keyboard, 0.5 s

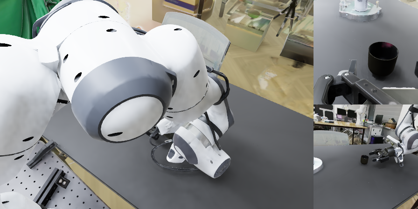R -8 694 508, -55 32 77, 81 -1 59, 88. Camera 748, 0 78 63, 100 0 0

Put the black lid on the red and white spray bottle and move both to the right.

> x1
